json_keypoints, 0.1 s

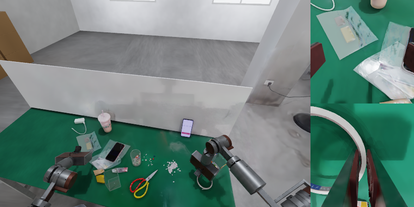R 451 -269 31, 0 0 -100, 78 63 0, 7. L 545 433 133, 74 2 -67, 3 -100 0, 84. Base. Camera 59 -2 950, 75 0 -66, 0 -100 0
{"right": {"points": [450.9, -268.7, 150.9, 440.4, -277.4, 30.9, 461.4, -260.4, 30.9]}, "left": {"points": [455.6, 430.2, 213.6, 546.1, 380.8, 133.1, 543.0, 484.7, 133.0]}, "base": [0.0, 0.0, 0.000]}

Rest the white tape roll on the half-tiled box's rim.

{"right": {"points": [454.1, -268.3, 161.2, 445.4, -274.8, 41.3, 461.0, -262.3, 41.2]}, "left": {"points": [455.5, 430.2, 213.5, 546.1, 380.8, 133.1, 543.0, 484.8, 133.0]}}
